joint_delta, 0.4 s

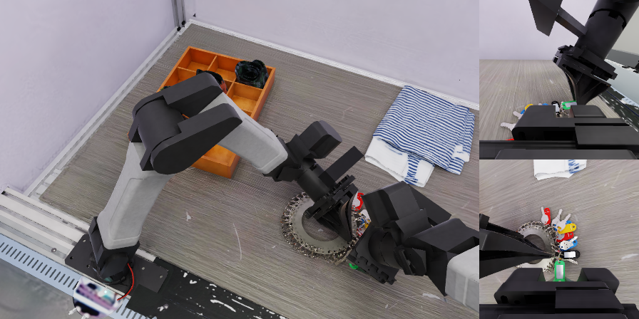R joints 47 73 43 -37 11 58, 176 -114 53, 40 14 -91, -19 -96 -23, 18. L joints -40 120 65 14 68 32, 233 -89 34, -39 -88 -25, -92 37 14, 1. Camera -126 -3 719, 53 22 -82, 40 -92 1

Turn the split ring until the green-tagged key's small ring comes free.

R507504518537497510482 L490497511434470532499
